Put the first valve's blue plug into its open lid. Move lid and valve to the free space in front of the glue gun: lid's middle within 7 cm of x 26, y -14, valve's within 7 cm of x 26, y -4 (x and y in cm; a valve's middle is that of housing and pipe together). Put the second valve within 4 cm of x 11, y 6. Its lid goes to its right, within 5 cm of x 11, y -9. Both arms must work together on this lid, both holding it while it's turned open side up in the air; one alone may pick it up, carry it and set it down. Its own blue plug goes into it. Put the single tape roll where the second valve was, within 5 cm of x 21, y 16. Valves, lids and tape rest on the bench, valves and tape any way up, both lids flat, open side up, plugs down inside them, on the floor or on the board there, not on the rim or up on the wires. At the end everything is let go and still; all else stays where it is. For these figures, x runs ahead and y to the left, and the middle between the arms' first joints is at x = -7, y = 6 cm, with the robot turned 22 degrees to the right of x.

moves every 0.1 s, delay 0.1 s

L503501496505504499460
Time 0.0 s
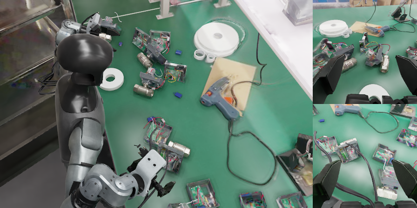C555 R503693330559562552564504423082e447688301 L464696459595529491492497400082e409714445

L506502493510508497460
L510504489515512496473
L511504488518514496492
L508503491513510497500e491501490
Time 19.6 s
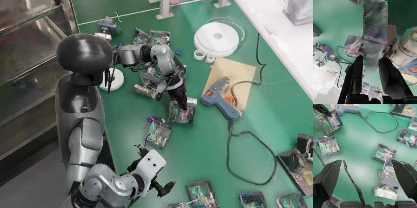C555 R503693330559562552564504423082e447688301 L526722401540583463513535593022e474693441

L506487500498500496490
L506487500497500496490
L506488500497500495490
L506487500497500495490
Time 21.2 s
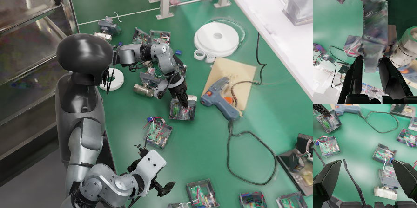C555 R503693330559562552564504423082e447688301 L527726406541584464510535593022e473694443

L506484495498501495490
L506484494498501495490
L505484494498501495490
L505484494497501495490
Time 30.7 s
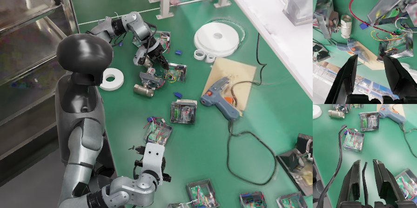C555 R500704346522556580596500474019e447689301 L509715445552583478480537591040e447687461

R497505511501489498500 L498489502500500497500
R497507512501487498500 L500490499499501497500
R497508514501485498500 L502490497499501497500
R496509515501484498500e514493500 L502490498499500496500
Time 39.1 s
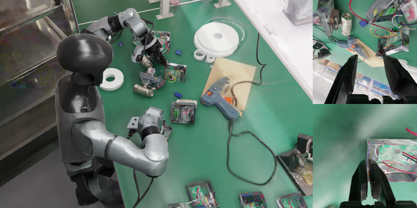C555 R495739374497600499543502590003e497678331 L508712446554581478480537591040e445685461

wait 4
R504497499
R508494498
R511494496
R512497495
R510498497
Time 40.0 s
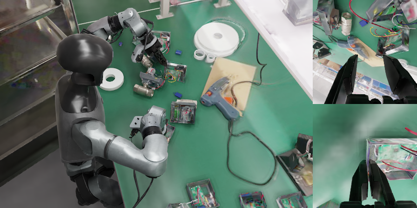C555 R498737374499600500543501590002e497676330 L508711446554581479480537591040e445685461

R507499498
R506499498
R506499497
R507499497
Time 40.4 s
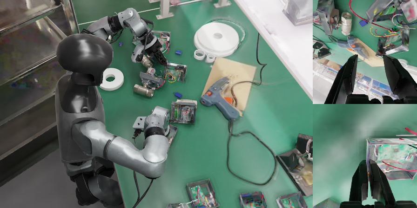C555 R500737373498600500542501591002e496676330 L508711446554581479480537591040e445685461

R507499497
R507499497
R505499497
R503499498
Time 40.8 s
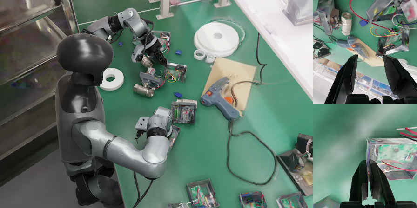C555 R502737373498600500542501591002e496676329 L508711446554581479480537591040e445685461

hold
hold
hold
hold
hold
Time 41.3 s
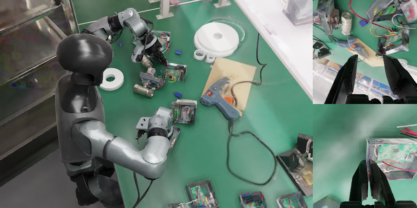C555 R503737372498600500542501591002e496676329 L508711446554581479480537591040e445685461

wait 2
R511492495
R523484490
R528471489
R524463492
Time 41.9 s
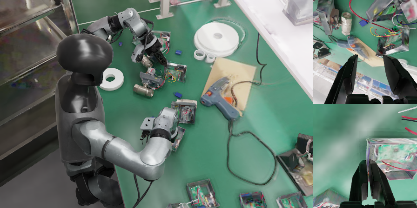C555 R508733370499600499543501590002e495674327 L508711446554581479480537591040e445685461

R528470497
R534481500501498500498
R536489502
R536496502501498500498
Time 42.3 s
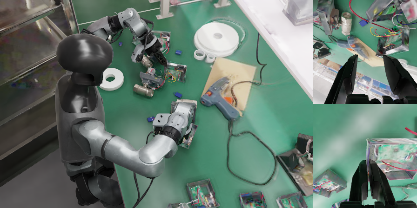C555 R518725368498600499542502591002e495672329 L508711446554581479480537591040e445685461

R535502501e510501524
R531505501e509501525
R525506498500500500498
R518505499
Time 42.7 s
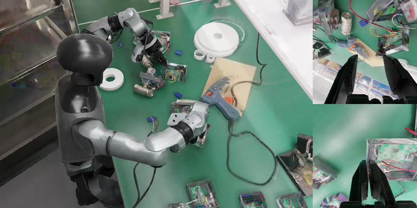C555 R529726369498600499540502592002e498673336 L508711446554581479480537591040e445685461

R513505499
R509507500
R507508500
R506507500
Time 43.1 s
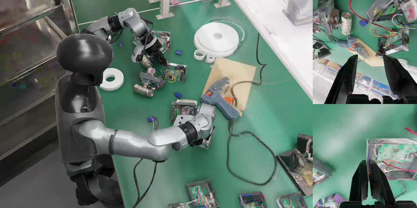C555 R533728369497600499540502592002e500676341 L508711446554581479480537591040e445685461

R505506500
R505505499e501498507
R505505499e501498508
R504504500
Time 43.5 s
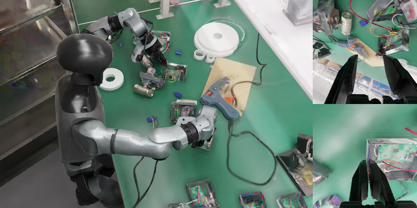C555 R535731368498600499540502592002e500677343 L508711446554581479480537591040e445685461

R503503501
R502500501
hold
hold
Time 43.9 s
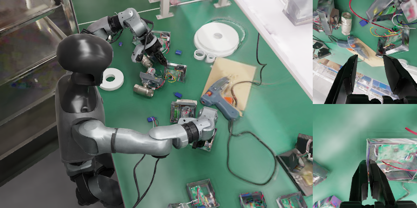C555 R535732368498600499540502592002e501677345 L508711446554581479480537591040e445685461

hold
R501506501502500499498
R501511501
R500513500503500499498
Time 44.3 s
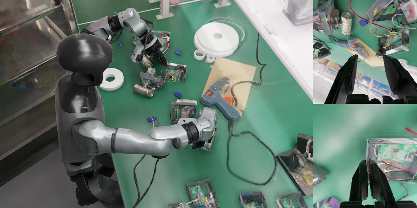C555 R535733369498600501540500592002e501677345 L508711446554581479480537591040e445685461

R500509499
R500507500
R501507499501500500498
R501508498
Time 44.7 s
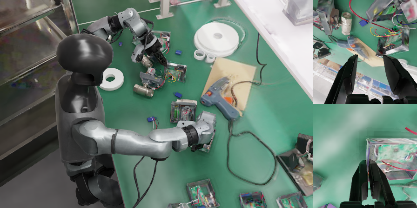C555 R535736369498600503539498592002e500679344 L508711446554581479480537591040e445685461

R501507499
R500506501501499499498
R500507500
R500506500
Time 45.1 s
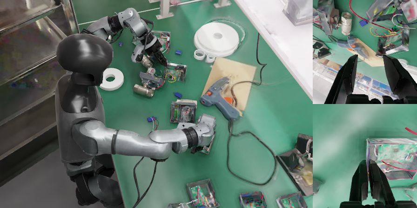C555 R535738369498600505540496592002e500680344 L508711446554581479480537591040e445685461

R500505499500500500514
R500504499500500500514
R500502499499500500510
hold
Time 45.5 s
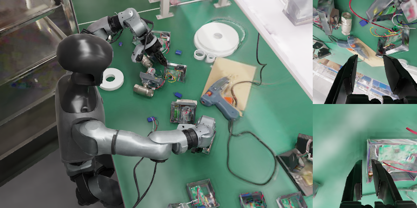C555 R535739369499600506540495591014e500681343 L508711446554581479480537591040e445685461

hold
hold
hold
hold
hold
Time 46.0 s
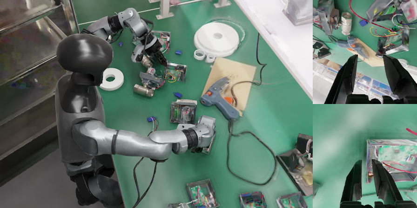C555 R535740369499600506540495592015e500680343 L508711446554581479480537591040e445685461

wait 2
R499483500
R499466500500499500500
R487458513502491500514
R476460526503484501514
R468471531502481502507
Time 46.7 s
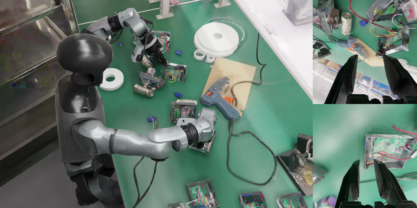C555 R534729370500600505535495594025e500674342 L508711446554581479480537591040e445685461

R466480532501481502500
R471487526501484502500
R471491526501485503500
R469495527500484503500
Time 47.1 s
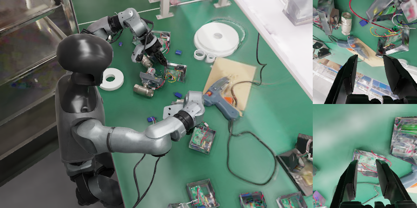C555 R524722380498600505514496599028e499669342 L508711446554581479480537591040e445685461

R470496526500485503500
R469501525500485504500
R468504526499485505500
R468505526499485505500e499497521
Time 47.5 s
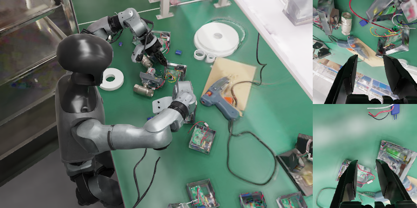C555 R514722388494600502496498600028e499668347 L508711446554581479480537591040e445685461

R469507525499486504500e499497522
R470511521499488505500
R473513517499490505500
R478509515499492504500
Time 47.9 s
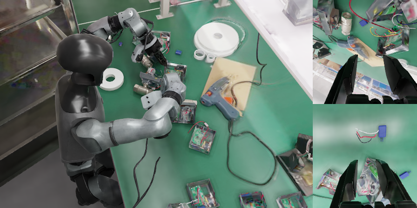C555 R504725396490599497479500598028e499668355 L508711446554581479480537591040e445685461

R484507511499494503500
R487506509500496503500
R490505507500497503500
R490505507500497503500e497499510
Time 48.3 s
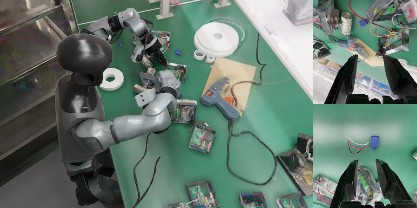C555 R499727399488599495472502596028e498669359 L508711446554581479480537591040e445685461

R491504506500497503500e497498509
R492503505500498503500
R493503504
R493503505501498502500
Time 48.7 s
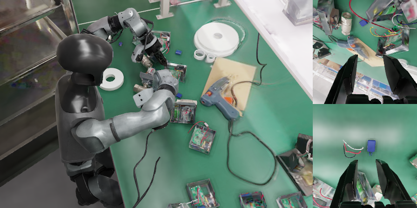C555 R497729401486599493468503595028e498669362 L508711446554581479480537591040e445685461

R493503505
R494502504
R496501503
R497501502
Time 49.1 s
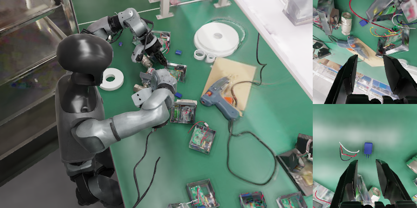C555 R496729402486599493467502594028e497669363 L508711446554581479480537591040e445685461

R497501501
R498500501
R497500501
R498500501
R498500501
R498500501
R498500501
R497500501
R498500501
R498500501
R498500501
R496510501500502501500
R494517502500504501500
R495518501500504501500
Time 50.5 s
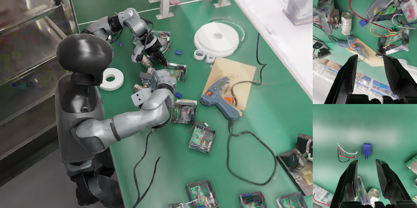C555 R495731403485599494468501595028e497670364 L508711446554581479480537591040e445685461

R496515500
R497514499500502500500
R497513499
R498509500
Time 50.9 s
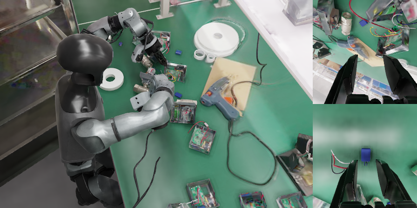C555 R494736403484599494472501596028e498672364 L508711446554581479480537591040e445685461

R498507500
R498507500
R498508499
R498508499
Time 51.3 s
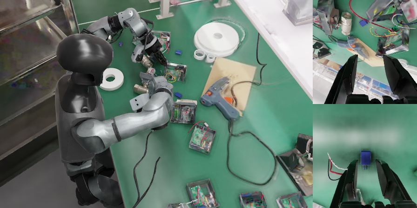C555 R493739403485599494472501596028e498674365 L508711446554581479480537591040e445685461

R498507499
R498506499
R498504499500500500471
R499503500500500500471
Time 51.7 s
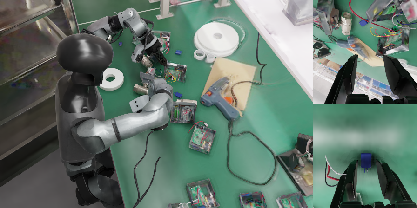C555 R493741403485599494472501596024e498675365 L508711446554581479480537591040e445685461

R498502500500500501482
R499501500500500501482
R499501499500500501482
hold
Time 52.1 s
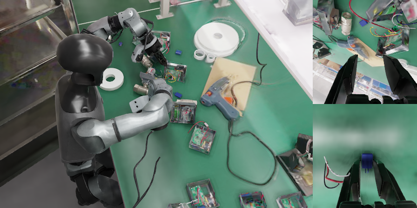C555 R493741403485599494472501596019e498675365 L508711446554581479480537591040e445685461

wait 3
R497487505
R495474510
R497458510500501500490
R499451507
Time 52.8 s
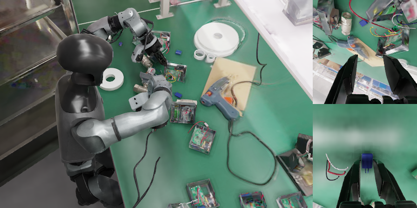C555 R492736404485599494472502596019e497672365 L508711446554581479480537591040e445685461

R512453497501507498490
R522458489501512497490
R532474482500516496490
R533488482500516495490
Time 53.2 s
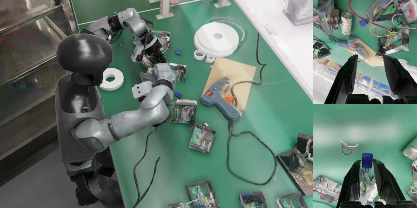C555 R497722403487599495479502598019e497665362 L508711446554581479480537591040e445685461

R530497485500514495490
R534499482499515494490
R536499482499516494490
R534499483500515494490
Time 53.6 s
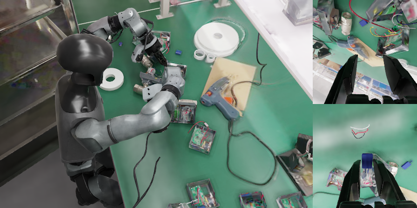C555 R508720397492600497499503600019e497664356 L508711446554581479480537591040e445685461

R535499482500515494490
R537499481500516493490
R535498482500515493490e500500498
R534502482499514494490
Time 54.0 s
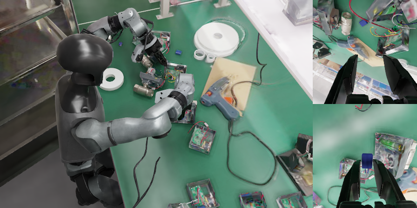C555 R520720390498600497518503598019e498665353 L508711446554581479480537591040e445685461

R531506484500512495490
R528507487501511495490
R524506489500509495490
R517503493499506496490
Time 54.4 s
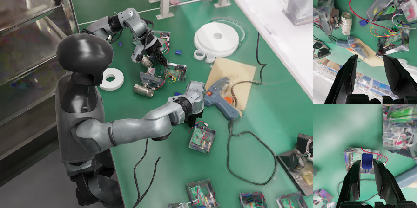C555 R529723385502600497531502595019e499667353 L508711446554581479480537591040e445685461

R512504495500504497490
R510506496500503498490
R508507496
R508505497
